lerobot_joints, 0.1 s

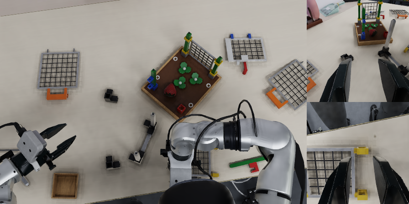R joints -87 -37 82 -13 8 -2 79, 160 -10 45, -32 4 -95, 12 99 0, 26. L joints -34 110 -70 3 -100 -38 -64, 253 248 174, 58 -76 -28, -80 -60 0, 33. Camera 81 62 938, 29 -2 -96, -8 -100 0
{"right_j1.pos": -86.9, "right_j2.pos": -36.9, "right_j3.pos": 82.1, "right_j4.pos": -13.2, "right_j5.pos": 7.7, "right_j6.pos": -2.1, "right_j7.pos": 78.8, "right_grip.pos": 31, "left_j1.pos": -33.8, "left_j2.pos": 109.7, "left_j3.pos": -70.1, "left_j4.pos": 2.5, "left_j5.pos": -100.1, "left_j6.pos": -37.9, "left_j7.pos": -63.7, "left_grip.pos": 40}

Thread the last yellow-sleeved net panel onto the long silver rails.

{"right_j1.pos": -85.6, "right_j2.pos": -35.7, "right_j3.pos": 85.1, "right_j4.pos": -13.5, "right_j5.pos": 4.8, "right_j6.pos": -1.1, "right_j7.pos": 75.5, "right_grip.pos": 32, "left_j1.pos": -33.8, "left_j2.pos": 109.7, "left_j3.pos": -70.1, "left_j4.pos": 2.5, "left_j5.pos": -100.1, "left_j6.pos": -37.9, "left_j7.pos": -63.7, "left_grip.pos": 41}
